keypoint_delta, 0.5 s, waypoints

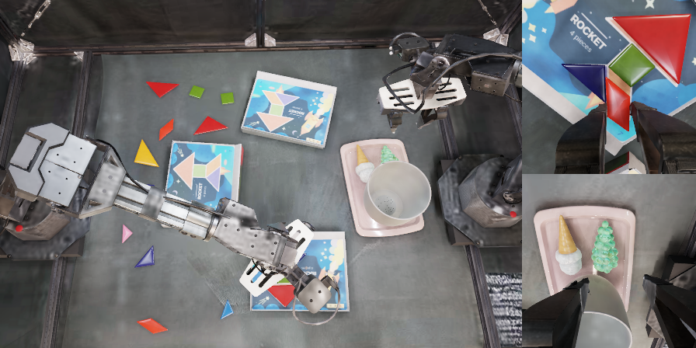R 294 774 414, 2 100 -2, 99 -2 12, 45. L 35 867 162, 8 99 10, -69 13 -71, 20. Camera 918, 0 93 37, 100 0 0

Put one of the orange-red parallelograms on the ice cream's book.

R501500499494500501503501502 L500512498508498509492502491
